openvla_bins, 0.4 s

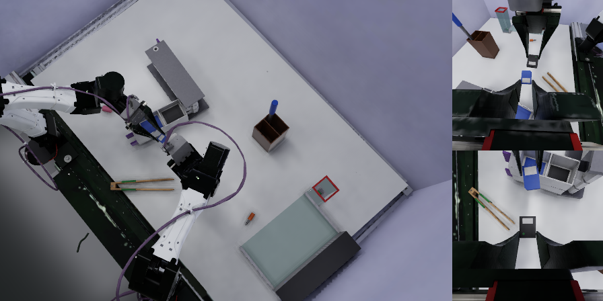R -121 43 1255, -51 -33 79, 71 -69 17, 36. L -199 -45 1239, 78 62 7, -60 78 -17, 23. Camera 1356, 0 -23 -97

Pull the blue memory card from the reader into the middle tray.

128 128 128 128 128 128 68 121 117 136 131 94 84 34
